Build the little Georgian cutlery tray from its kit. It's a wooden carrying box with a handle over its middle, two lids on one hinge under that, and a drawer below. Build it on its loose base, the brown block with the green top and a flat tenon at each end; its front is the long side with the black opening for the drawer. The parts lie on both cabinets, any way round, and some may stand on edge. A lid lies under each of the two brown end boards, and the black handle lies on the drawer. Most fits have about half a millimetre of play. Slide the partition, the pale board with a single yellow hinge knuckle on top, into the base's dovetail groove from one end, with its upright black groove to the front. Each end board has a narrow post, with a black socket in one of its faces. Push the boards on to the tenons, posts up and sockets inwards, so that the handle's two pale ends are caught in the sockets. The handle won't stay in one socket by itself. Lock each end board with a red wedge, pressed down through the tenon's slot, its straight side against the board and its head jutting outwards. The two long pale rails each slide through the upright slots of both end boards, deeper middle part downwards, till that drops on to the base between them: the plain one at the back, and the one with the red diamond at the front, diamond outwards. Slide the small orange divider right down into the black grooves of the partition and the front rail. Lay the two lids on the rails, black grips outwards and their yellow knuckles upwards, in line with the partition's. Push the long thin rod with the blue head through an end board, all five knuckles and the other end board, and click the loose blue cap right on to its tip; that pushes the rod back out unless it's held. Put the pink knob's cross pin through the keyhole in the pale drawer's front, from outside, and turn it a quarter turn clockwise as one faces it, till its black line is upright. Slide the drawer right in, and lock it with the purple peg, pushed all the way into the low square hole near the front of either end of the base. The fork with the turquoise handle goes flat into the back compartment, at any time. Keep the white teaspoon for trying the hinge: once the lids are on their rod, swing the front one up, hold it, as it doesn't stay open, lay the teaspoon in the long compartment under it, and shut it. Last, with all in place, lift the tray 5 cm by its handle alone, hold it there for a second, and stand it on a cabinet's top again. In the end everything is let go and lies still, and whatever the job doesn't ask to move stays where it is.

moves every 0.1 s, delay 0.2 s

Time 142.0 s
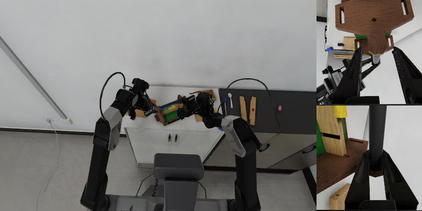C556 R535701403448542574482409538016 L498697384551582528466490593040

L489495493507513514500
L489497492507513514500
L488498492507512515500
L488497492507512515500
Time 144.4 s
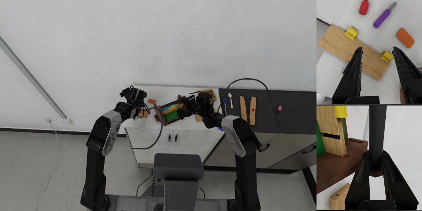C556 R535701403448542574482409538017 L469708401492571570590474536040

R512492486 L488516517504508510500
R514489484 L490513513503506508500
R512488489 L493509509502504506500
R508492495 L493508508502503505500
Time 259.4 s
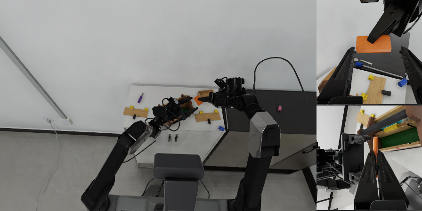C556 R552679386420548536558578523004 L549679382590474536537500407059

hold
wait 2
R497507501503499494496 L492498498499498501500
R493515503507498487496 L485496495498498503500
R488520502507497484496 L481499493495495507500
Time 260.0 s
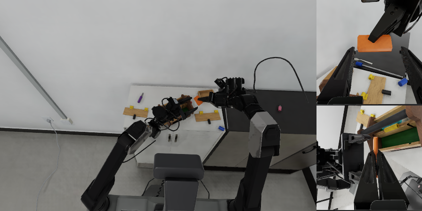C556 R552680387421549537560577524004 L548679382590474536537500407059

R486520502507497485496 L481505493492492511500
R487520502507497485496 L483512492490491514510
R488521502507496484496 L485513492490491514510
R487522502507496484496 L485513493490492514506
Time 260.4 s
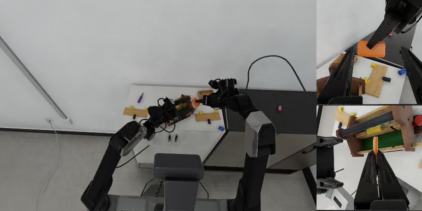C556 R550687389433562541574559531004 L541681381588487545545497411061

R487522503507497485496 L486513492491492514500
R487521502507496485496 L486513492491492514500
R487522501507496484496 L486512491490492514500
R487522502507497484496 L486511492491492514500
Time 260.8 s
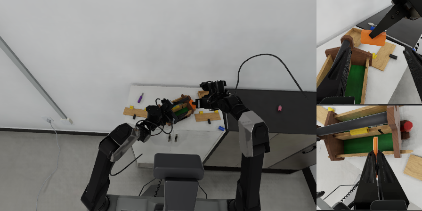C556 R547694391447571547584537539004 L534686380582511556557495418069

R487522502507497485496 L487508493492492513500
R490515500504497491496 L494503495495496507500
R491514499503497492496 L495502495496497506500
R494513501504498491496 L493506496495495508500
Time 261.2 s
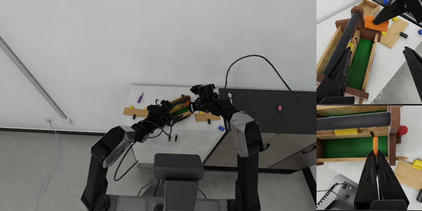C556 R544701392462576553589514544004 L528691378571532563567497426069

R492513500504498491496 L493506495495495508500
R493511499502498494496 L497501496497498505500
R493507501500498498496 L500499498
R494504505 L502499499
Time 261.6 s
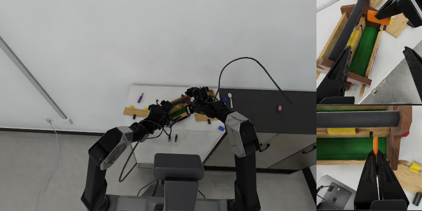C556 R543705393469577556589503545004 L524694377564542564571499430069

R494504506 L502499499
R495504506 L502499499
R495504506 L502499499
R495503504
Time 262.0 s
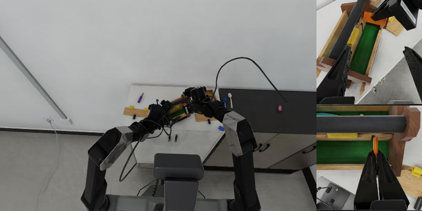C556 R541707395470577556589501546004 L524694376563544564572499430069

R497502502
R498502500
R498501499
hold
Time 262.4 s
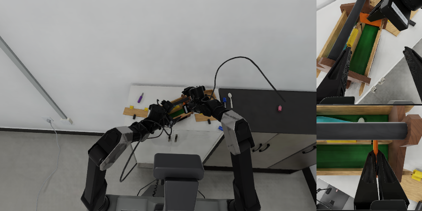C556 R541708396470577556589501546004 L524694376563544564571499430069

R498500499
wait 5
R499501500501500500496
R499502500502499500496
R499503500
R501504499
R501503500
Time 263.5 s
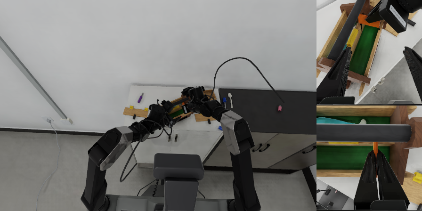C556 R540708396469577556588500547004 L525694376563544564571499430069

R501503500
R501505500500501500509
R502507500
R502508499
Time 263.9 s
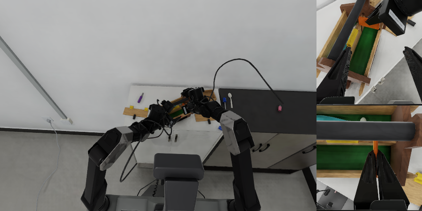C556 R540710396469577557588500548004 L525694376563544564571499430069

R502509499
R502511499
R502513499
R502512499
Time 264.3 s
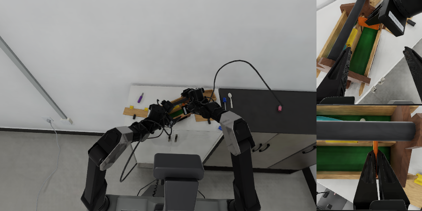C556 R540710397469575558588500547005 L525694376563544564571499430069

R502510500
R502510500
R502511499
R502509499
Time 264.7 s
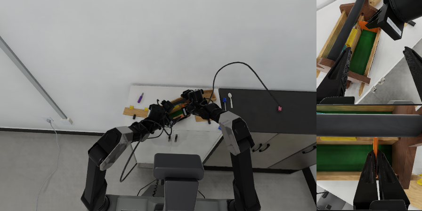C556 R540713397470576558588500547005 L525694376563544564571499430069

R502509500
R502510500
R502512499
R502511499
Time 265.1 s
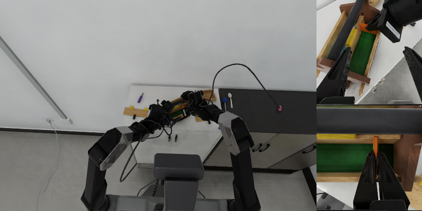C556 R540715397470576558588500547005 L525694376563544564571499430069

R502507500
R502504500
R502504500
R501504500
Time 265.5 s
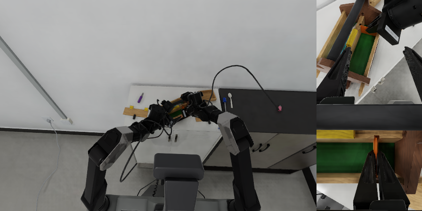C556 R540717396470576557588500547005 L525694376563544564571499430069

R502504500
R501503500
R501503499
R500503499
R500503499499500500514
R500502499499500500510
hold
